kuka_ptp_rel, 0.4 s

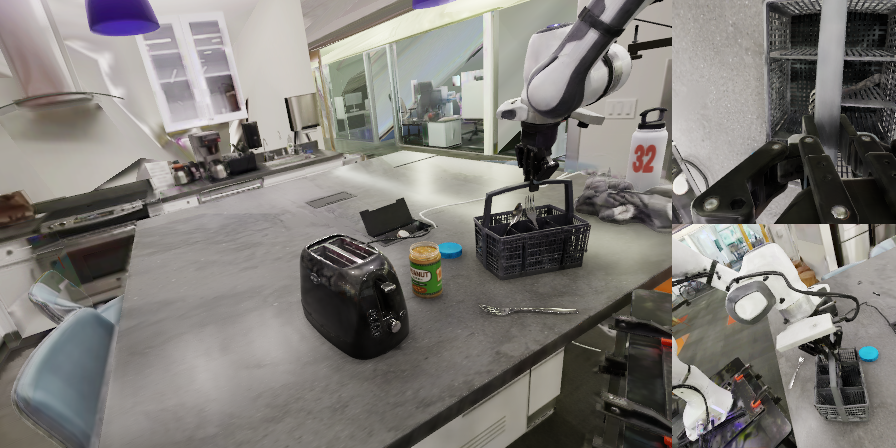R joints -7 0 -33 -141 -13 153 -73, 406 -348 210, 11 -22 -97, -67 71 -24, 20. Camera 238 582 502, 62 -70 -36, -78 -61 -15

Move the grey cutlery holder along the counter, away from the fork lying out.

PTP_REL {A1 -0.27, A2 3.69, A3 -1.47, A4 7.03, A5 6.10, A6 -3.44, A7 -6.98}
GRIP(0.4)
